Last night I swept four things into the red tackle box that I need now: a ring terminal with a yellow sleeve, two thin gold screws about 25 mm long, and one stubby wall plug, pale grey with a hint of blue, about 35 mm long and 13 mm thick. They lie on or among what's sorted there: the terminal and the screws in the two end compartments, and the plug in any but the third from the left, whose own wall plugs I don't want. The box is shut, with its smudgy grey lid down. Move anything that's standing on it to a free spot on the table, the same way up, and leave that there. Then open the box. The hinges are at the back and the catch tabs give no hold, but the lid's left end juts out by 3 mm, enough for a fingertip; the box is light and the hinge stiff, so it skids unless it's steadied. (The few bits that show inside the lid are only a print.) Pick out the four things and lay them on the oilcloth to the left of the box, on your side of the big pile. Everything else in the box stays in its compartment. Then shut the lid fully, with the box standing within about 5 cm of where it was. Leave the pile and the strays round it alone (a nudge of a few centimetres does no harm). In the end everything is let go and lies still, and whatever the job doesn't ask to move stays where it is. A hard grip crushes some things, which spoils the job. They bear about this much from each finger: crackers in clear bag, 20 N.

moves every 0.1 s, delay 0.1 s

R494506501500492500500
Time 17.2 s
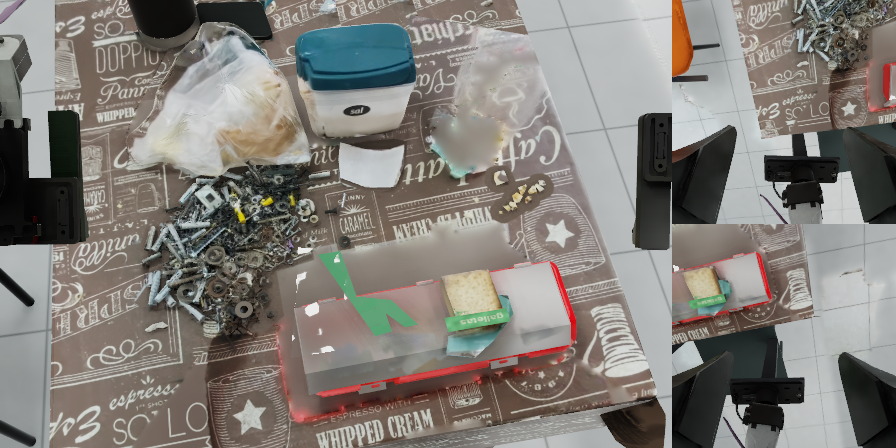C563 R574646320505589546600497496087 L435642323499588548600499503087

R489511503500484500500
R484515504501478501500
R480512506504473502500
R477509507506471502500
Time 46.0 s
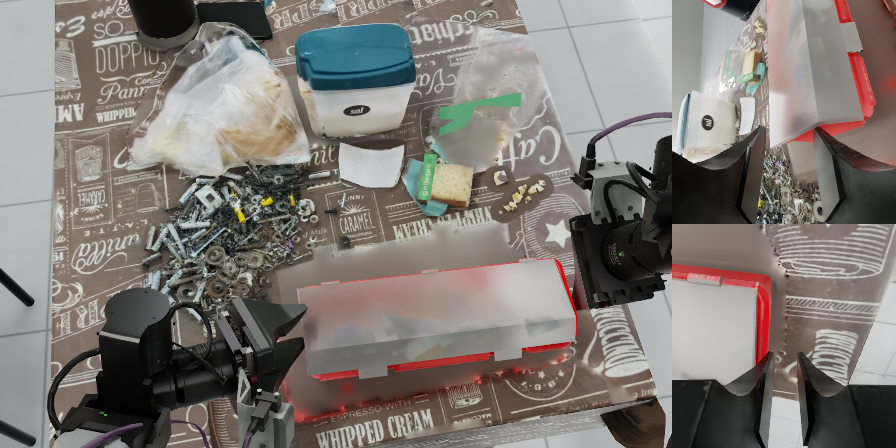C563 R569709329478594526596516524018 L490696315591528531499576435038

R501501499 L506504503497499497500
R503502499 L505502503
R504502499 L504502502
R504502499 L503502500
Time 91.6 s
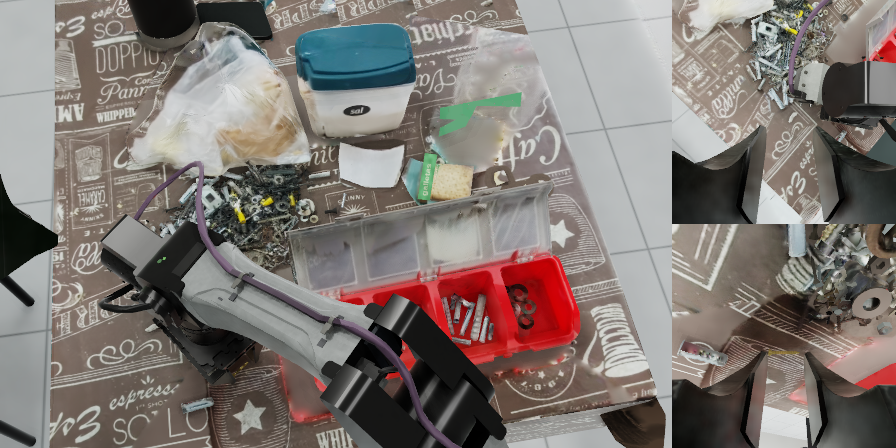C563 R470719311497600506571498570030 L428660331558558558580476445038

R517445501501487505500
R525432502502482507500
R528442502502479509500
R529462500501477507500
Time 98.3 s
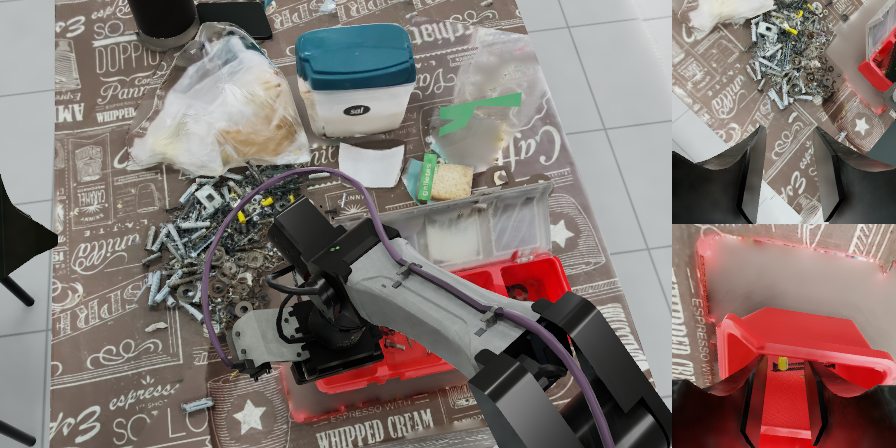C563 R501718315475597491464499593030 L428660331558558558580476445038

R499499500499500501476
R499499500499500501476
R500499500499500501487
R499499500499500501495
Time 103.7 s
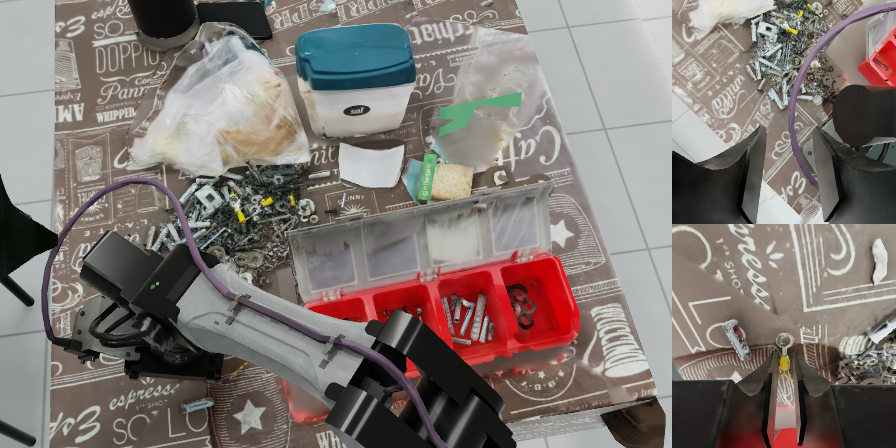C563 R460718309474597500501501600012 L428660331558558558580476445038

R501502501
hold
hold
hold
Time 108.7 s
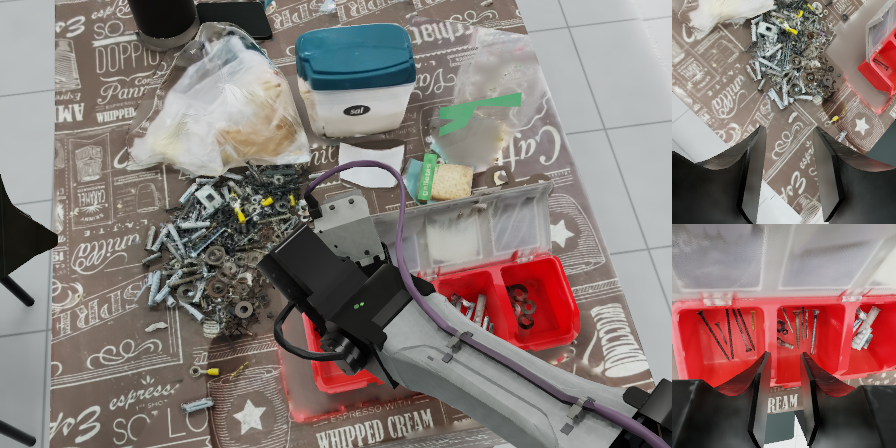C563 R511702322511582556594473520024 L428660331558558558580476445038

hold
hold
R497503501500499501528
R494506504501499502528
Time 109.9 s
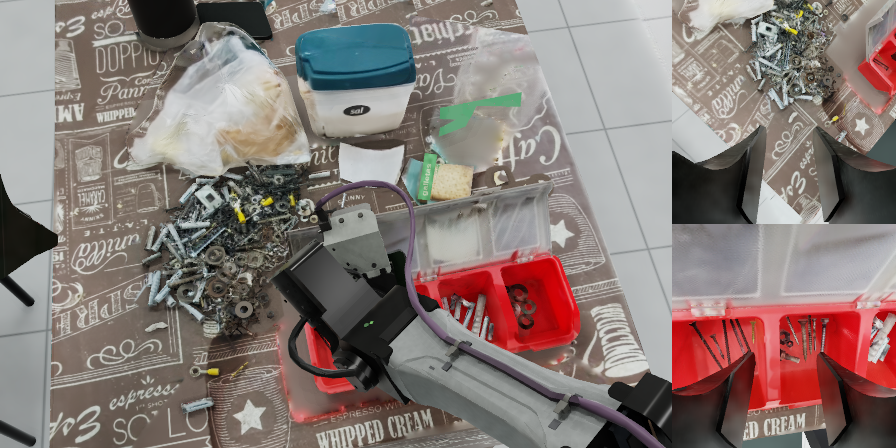C563 R511709323509580559595476518051 L428660331558558558580476445038

R502520500497498497500
R503519499496498497500
R502519498496498497500
R501518498496498497500
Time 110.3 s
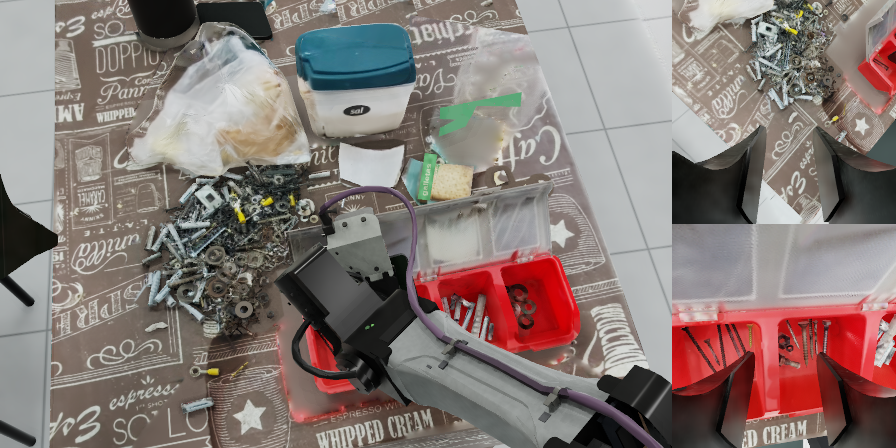C563 R512712323510580559595476517051 L428660331558558558580476445038

R501518497496497497500
R501517496496497496500
R501516496496497496500
R501515496496497496500
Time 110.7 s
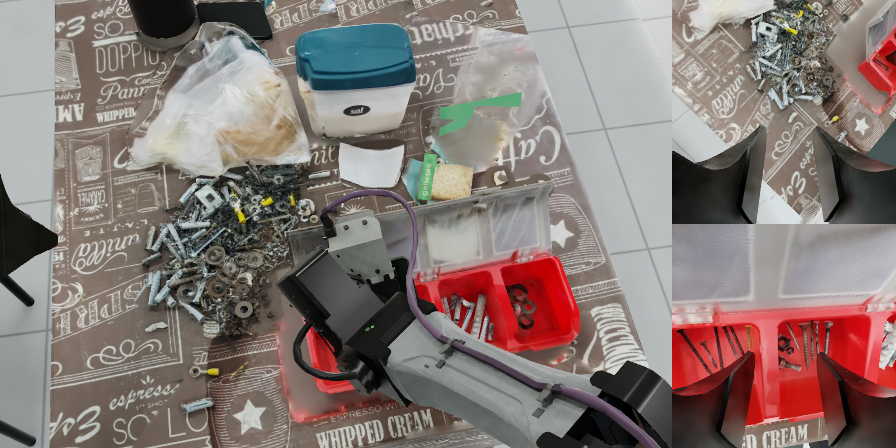C563 R513714323510580559595475517051 L428660331558558558580476445038

R501514496496497497500
R501513496496497497500
R500512497496497497500
R500511497496497497500
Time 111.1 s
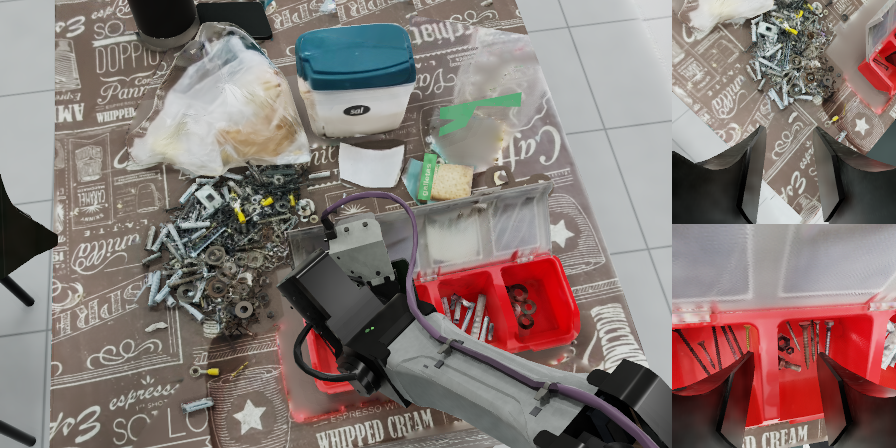C563 R513715322510580559595475517051 L428660331558558558580476445038

R500511497496497497500
R500509498497498497500
R499506498498498499500
R498502499
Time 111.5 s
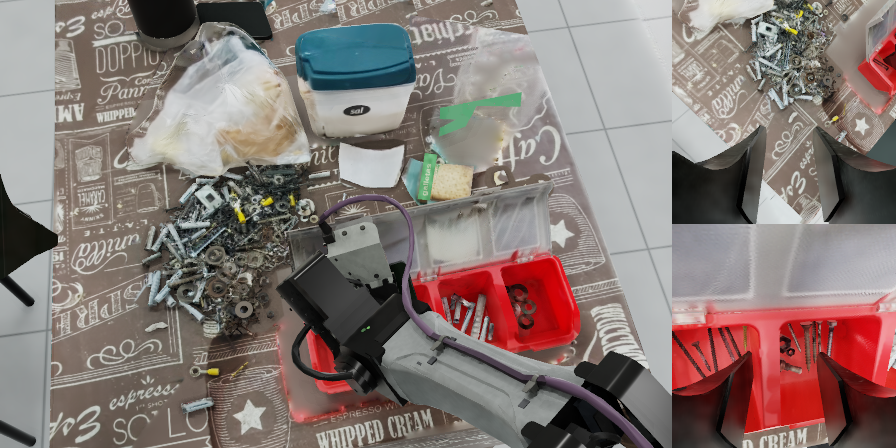C563 R513717322512581557594473519051 L428660331558558558580476445038

R498501499
R498501499
R498501499
R498501499
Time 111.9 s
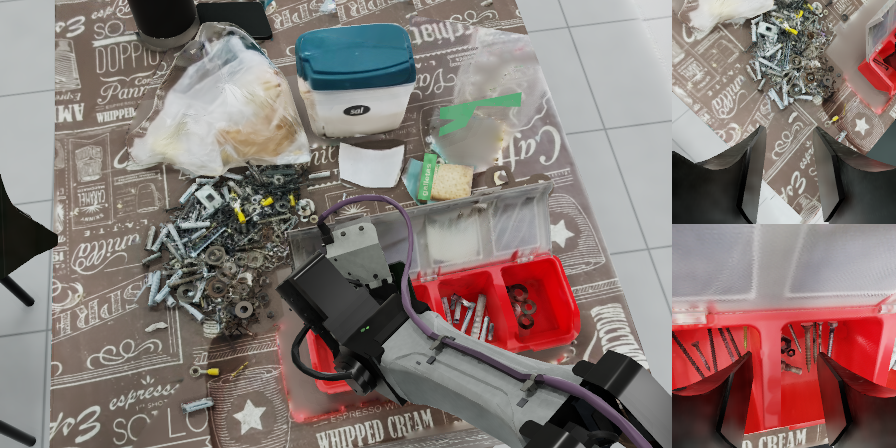C563 R513717322512581557594473520051 L428660331558558558580476445038

R498501499
R498501499
R499501499
R499501499
R499501499
R499501499
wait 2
R498500499
R496500499
R493500499
R491500499
R490500498
R490500496
R491500496
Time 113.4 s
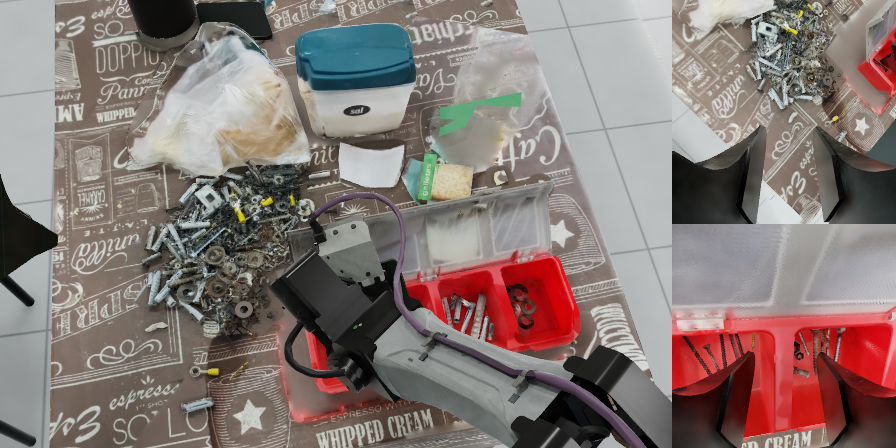C563 R511717323511582557594473521051 L428660331558558558580476445038

R492500496
R495496497
R498493496
R499475496
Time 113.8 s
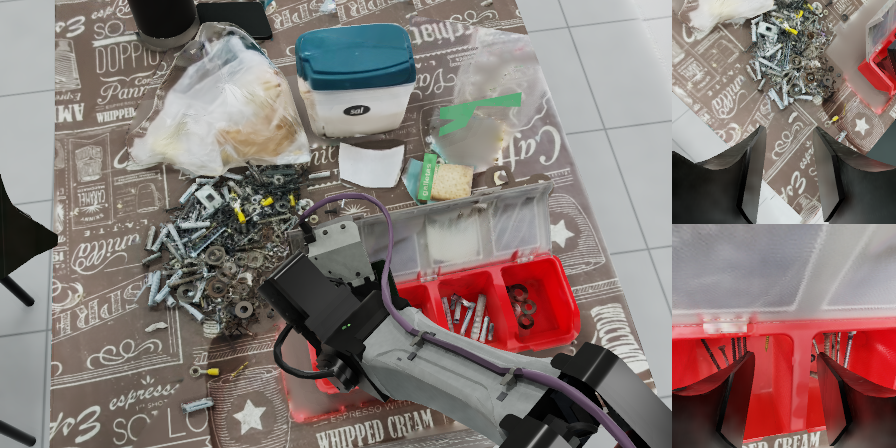C563 R508717323510582557594474522051 L428660331558558558580476445038

R499456496
R498447497500499498500
R500444496500496498500
R504457493498489495500
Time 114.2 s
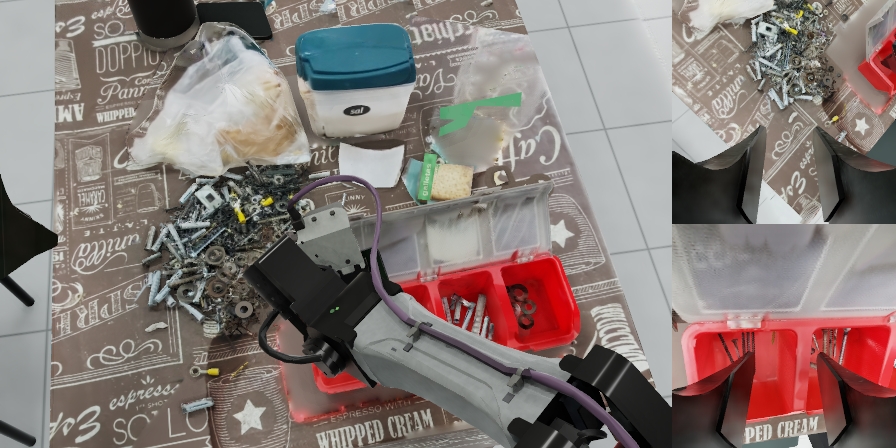C563 R505710323509583555594474523051 L428660331558558558580476445038

R506469492496483493500
R506479493495479491500
R505482495495476491500
R502481498496475492500
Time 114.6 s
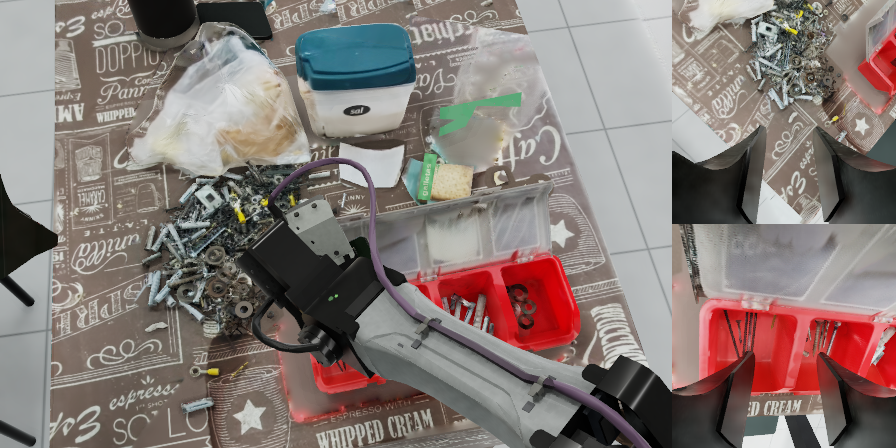C563 R505705321506586551588471539051 L428660331558558558580476445038

R501482499496475492500
R502483500496475492500
R503485500496475491500
R504488500496475491500
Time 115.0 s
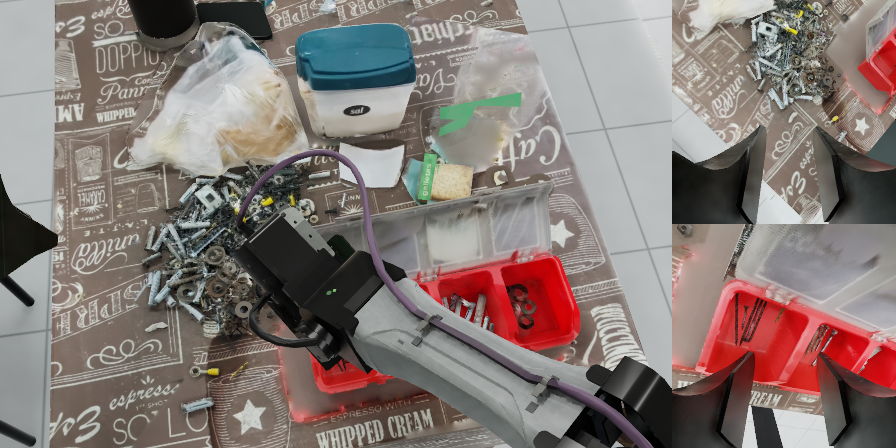C563 R504704321499589546573470561051 L428660331558558558580476445038

R504490500495475491500
R505492500494475490500
R505494501494475490500
R505495500494475489500
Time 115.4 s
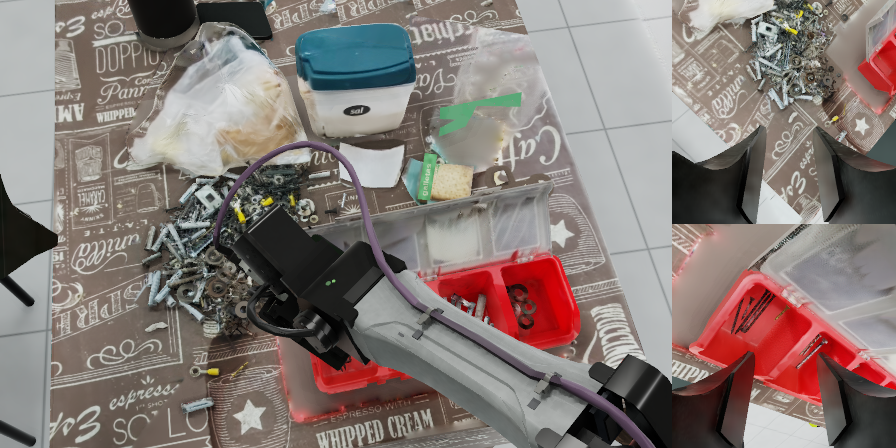C563 R503702321493591540554469578051 L428660331558558558580476445038

R505496499494475489500
R505496498493475490500
R505496498493474490500
R506497498493474490500
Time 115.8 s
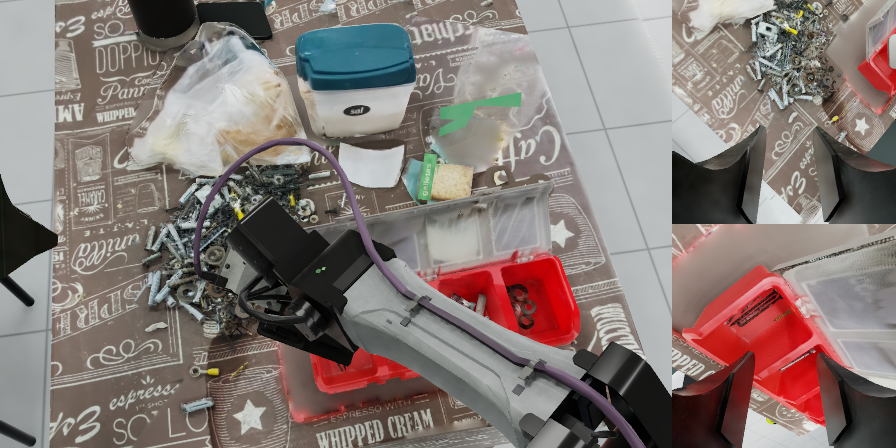C563 R502703322492594533531471591051 L428660331558558558580476445038

R506497498493474490500
R506497498493475489500
R506497498493475489500
R507497497493475489500
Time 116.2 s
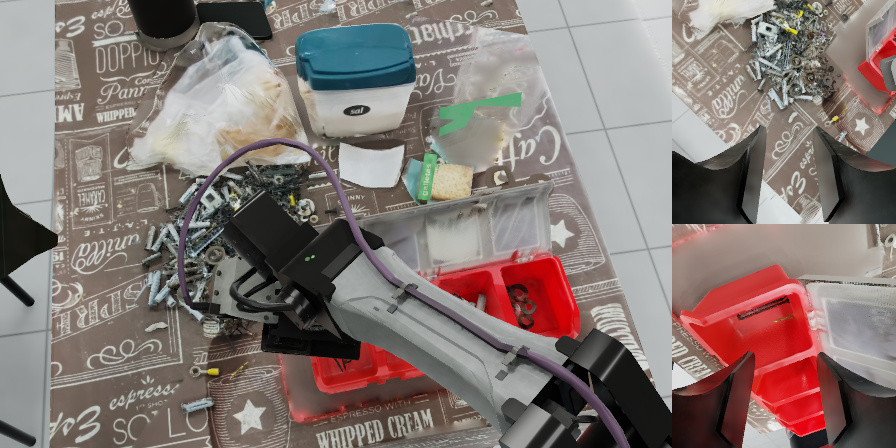C563 R501704322491597525505476597051 L428660331558558558580476445038

R508497496493474489500
R508496496494481492500
R508495496496489494500
R508494496497494496500
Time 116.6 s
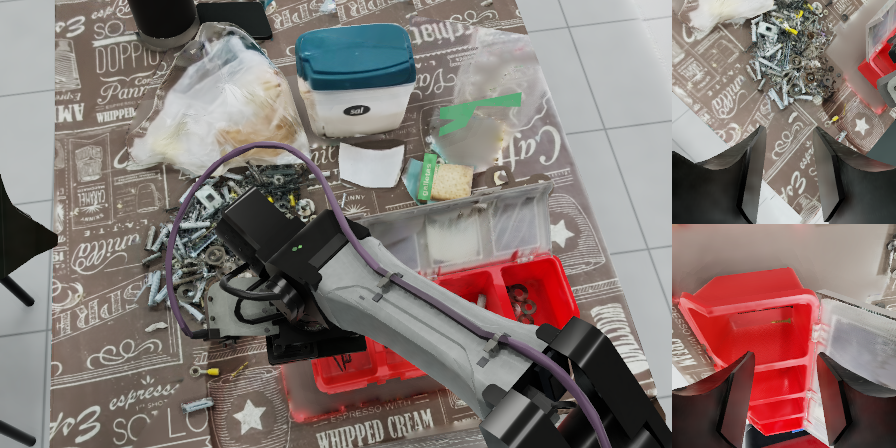C563 R501705322493598518482481597051 L428660331558558558580476445038

R508493497498497496500
R508493497498499497500
R508494497499500497500
R508495497
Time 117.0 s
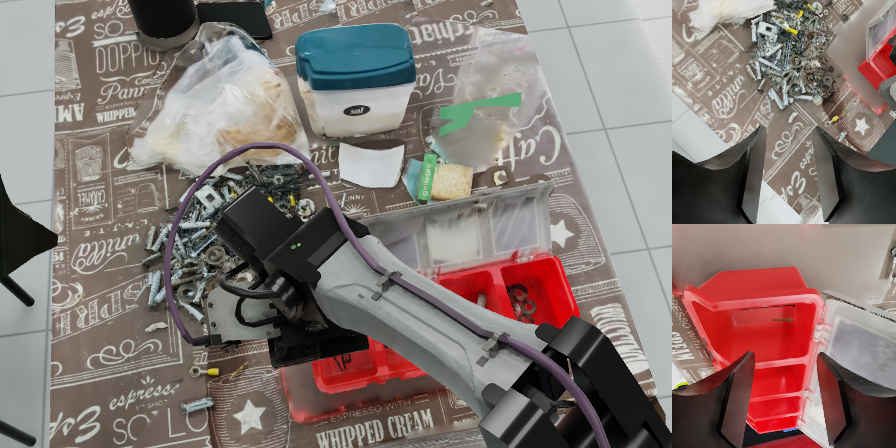C563 R501704322494598516478483596051 L428660331558558558580476445038

R506496498
R504496500
R502496501
R501496502
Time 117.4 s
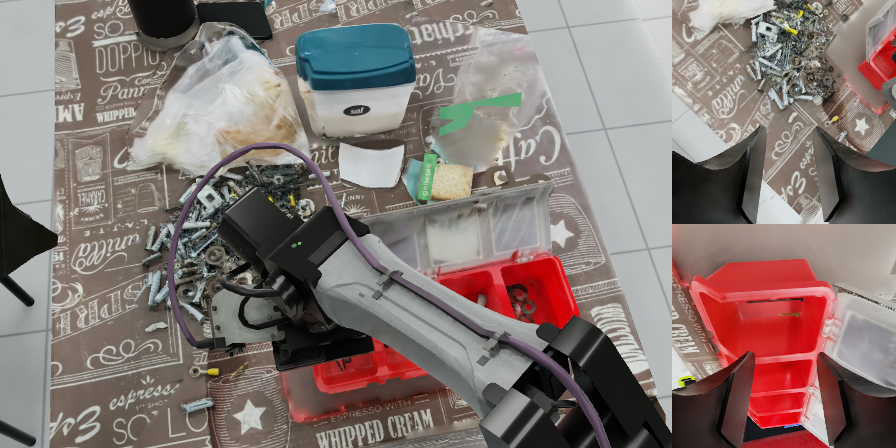C563 R503704321496599514478485596051 L428660331558558558580476445038

R500496502
R500497502
R500497502
R500497502
R499497501
R499497501
R499497501
R499497501
R499497501
R499497501
R499497501
R499498501
hold
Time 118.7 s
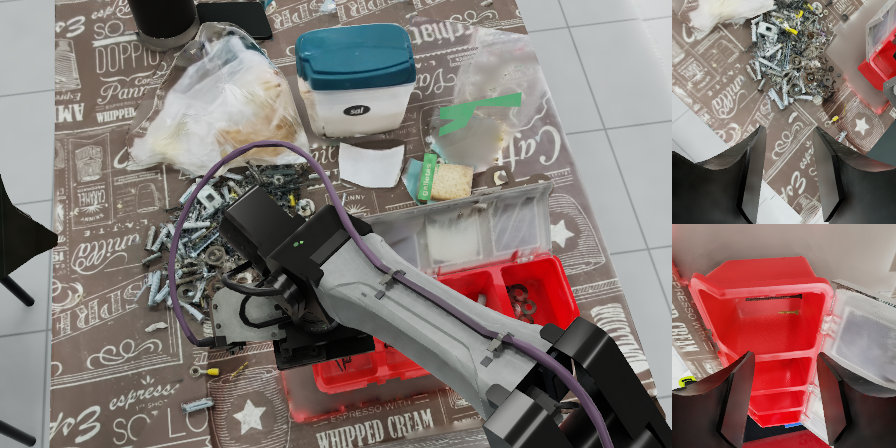C563 R503703321496599515478485596051 L428660331558558558580476445038

hold
hold
R502507499499500497479
R506515497497501493479
R505523498495501493486
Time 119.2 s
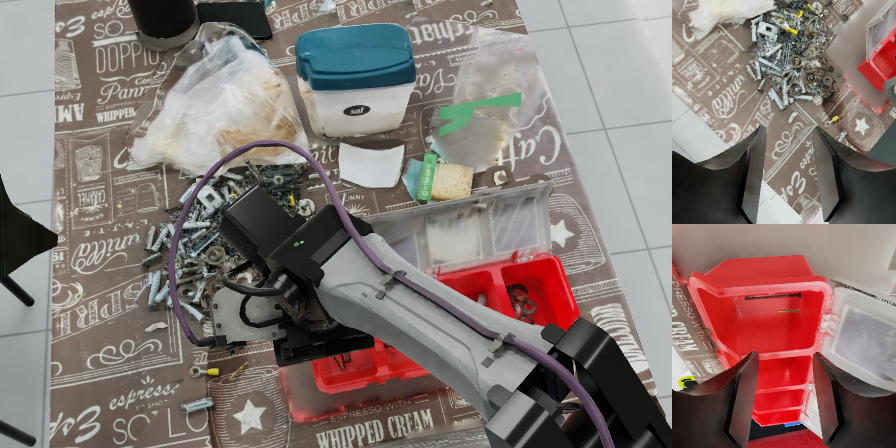C563 R503703321496599515478484596038 L428660331558558558580476445038

R504531498493501494500
R504532496492501494500
R504534496492501495500
R504532497492501496500
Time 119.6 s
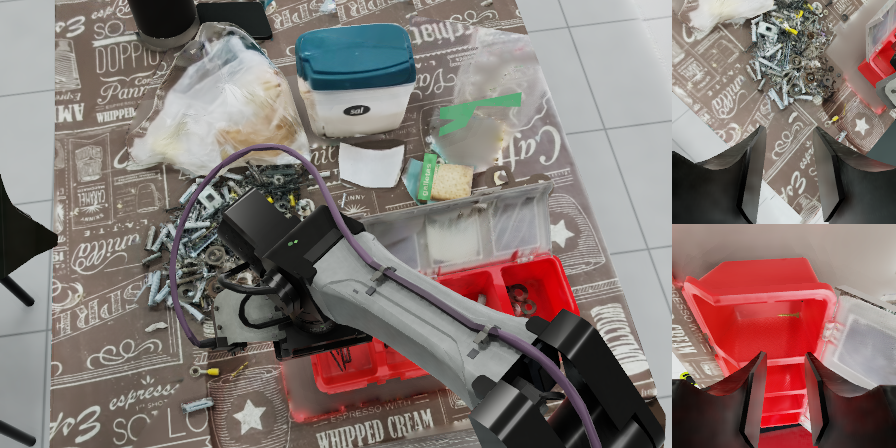C563 R504706321499599514478487597031 L428660331558558558580476445038

R503532498492501497500
R503530498492500497500
R501529497493500498500
R501528497494500498500
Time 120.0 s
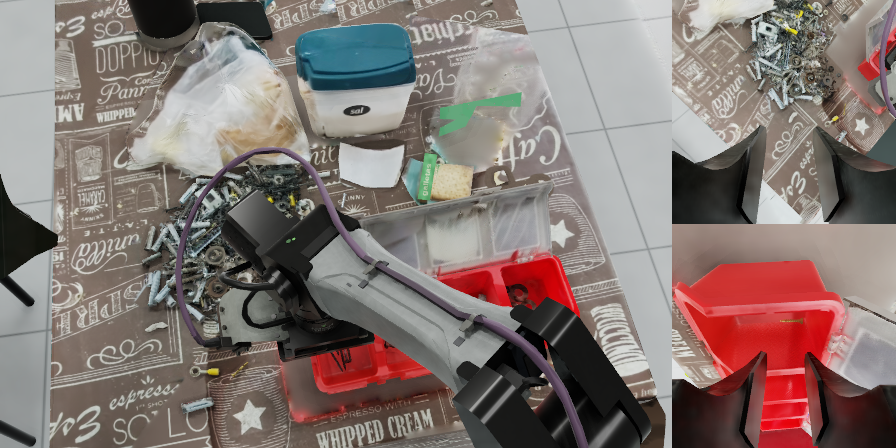C563 R505709322502599511479489597031 L428660331558558558580476445038

R501529497494500499500
R502530495493500498500
R504530493492500497500
R505529491492499497500
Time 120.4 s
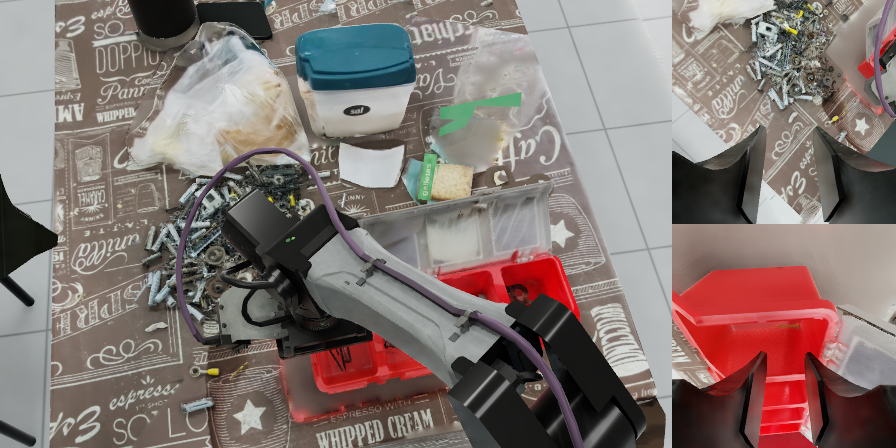C563 R505711323501599512479489597031 L428660331558558558580476445038

R505527491492499497500
R504526491493500498500
R504525491493500498500
R505525491492500498500
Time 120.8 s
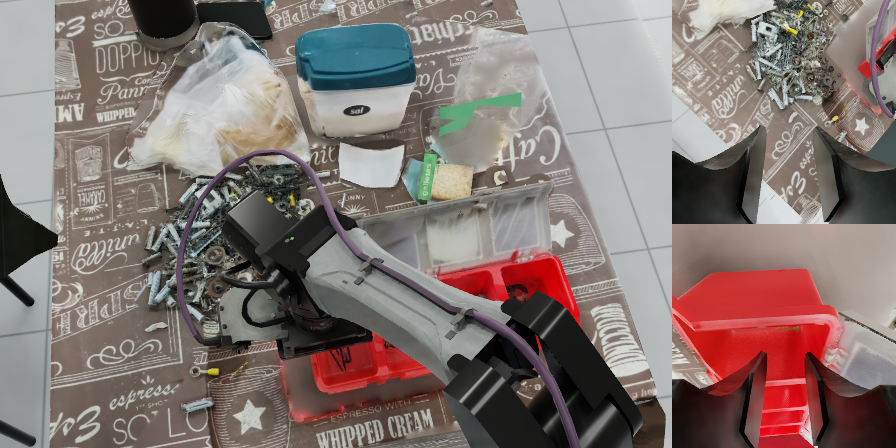C563 R505711323502599511479489597031 L428660331558558558580476445038

R505525491492500497500
R504522492493500497500
R503514493495500498500
R502505496
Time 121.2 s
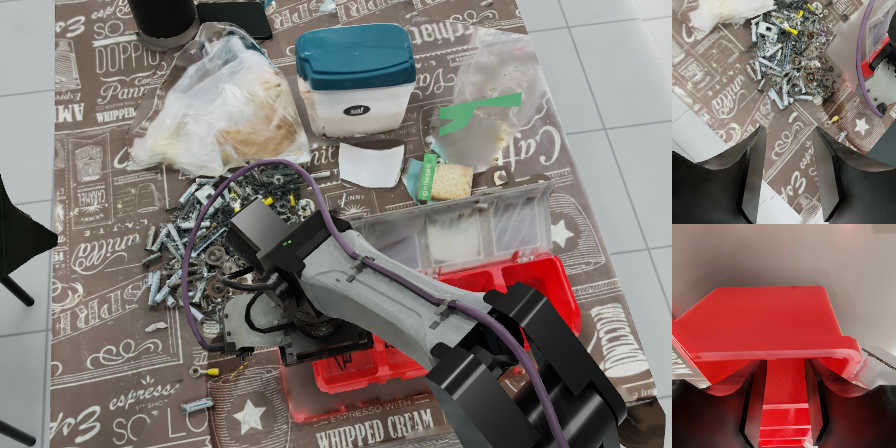C563 R506717321504600506478495598031 L428660331558558558580476445038

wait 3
R502500500
R503500500
R503501500
R503502500
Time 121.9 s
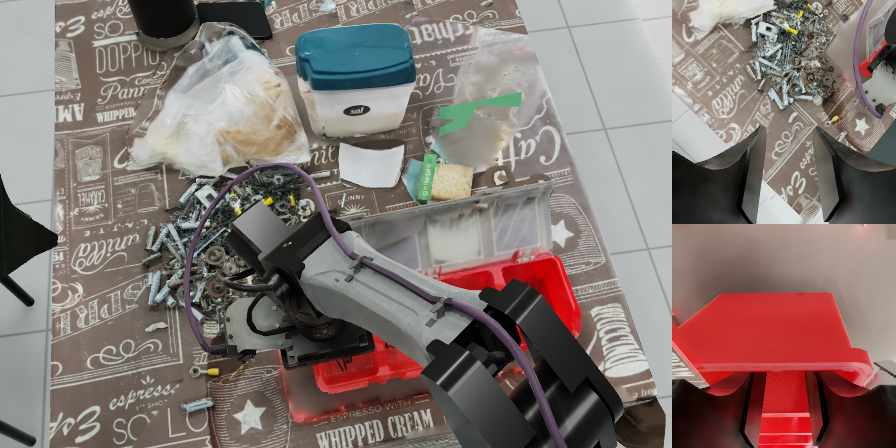C563 R506718321503600504478496598031 L428660331558558558580476445038

R503503500
R503503500
R503502501
R503502501
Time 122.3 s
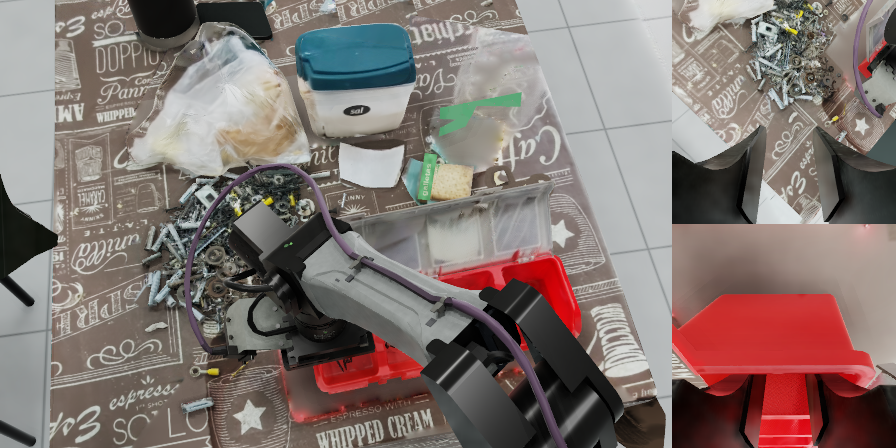C563 R506718321503600504478497598031 L428660331558558558580476445038

R503502501
R503502501
R503502501
R503502500
R503502500
R503502500
R500501499
R498501498
R498501496
R498501495
R499501493
R499501491
R499501489
R500501487
R501500486
R501500485
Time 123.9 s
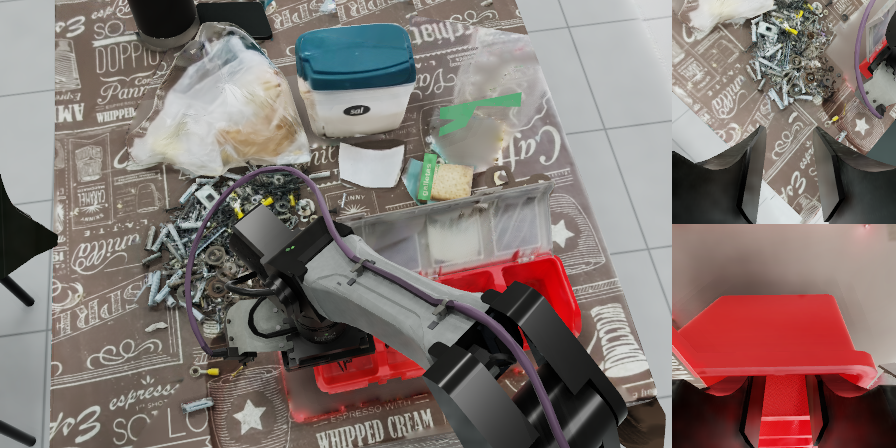C563 R506718321503600506478495597031 L428660331558558558580476445038

R501500485
R501500485
R501500485497501499500
R501500485497501499500
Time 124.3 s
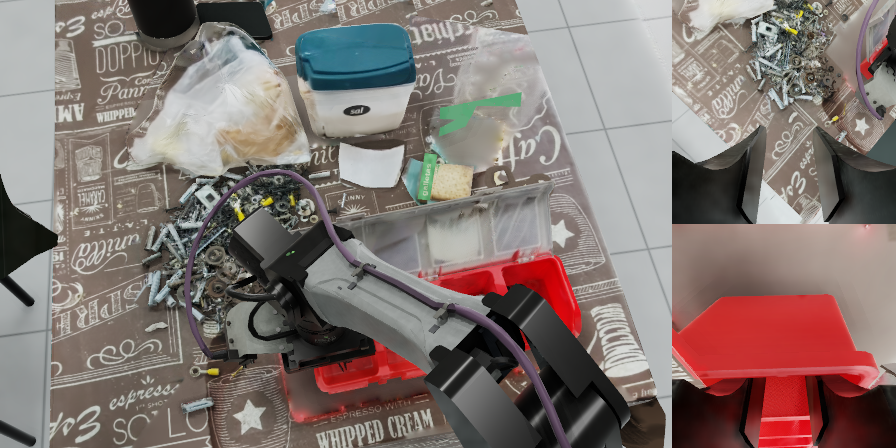C563 R506718321503600508478493597031 L428660331558558558580476445038

R501500485497501499500
R501500485497501499500
R501500485497501498500
R501500485497501498500
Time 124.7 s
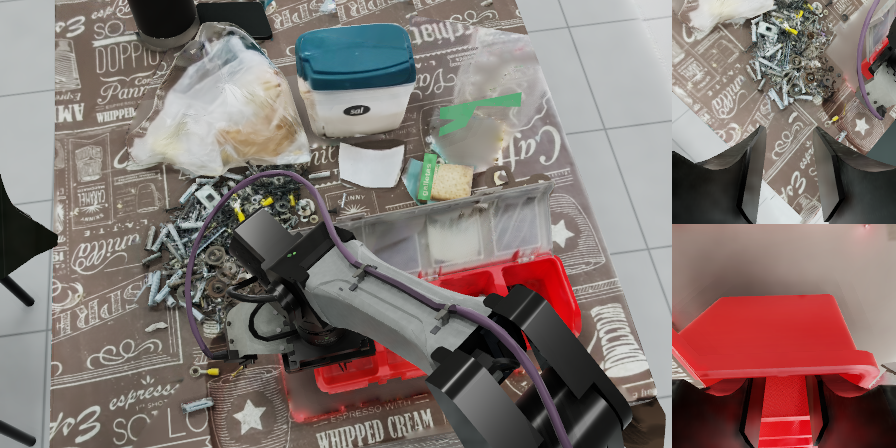C563 R506719321502600508478493597031 L428660331558558558580476445038

R502500485497501498500
R502500484496501498500
R502499484496501498500
R502499484496501498500
R502499484496501498500
R502499484496501499500
R502499484496501498500
R502499484496501498500
R502499484496501498500
R502499484496501498500
R502499484496501498500
R502499484496501498500
R502499484496501498500
R502499483496501498500
R502499483496501498500
R502499483496501498500
R502499483496501498500
R502499483496501498500
R502499483496501498500
R502499483496501498500
R502499483496501498500
R502499483496501498500
R502499483496501498500
R502499483496501498500
R502499483496501498500
R502498483496501499500
R502498482496501499500
R502498482496501498500
R502498482496501498500
R502498482496501498500
